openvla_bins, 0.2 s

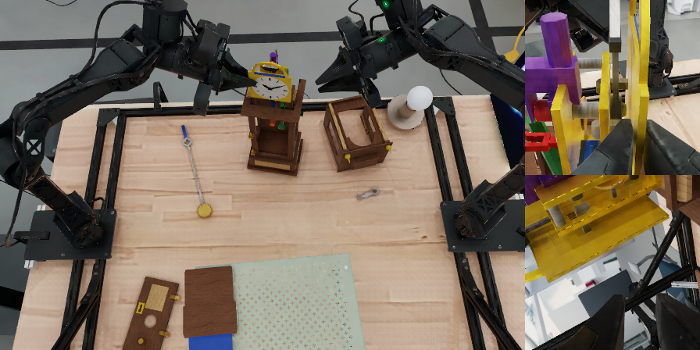R 115 -172 782, -89 42 17, 42 63 65, 14. L -22 -181 790, 96 26 12, -20 90 -39, 5. Camera 1009, -4 -41 -91

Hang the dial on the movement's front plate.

128 128 128 128 128 128 44 128 128 128 128 128 128 58
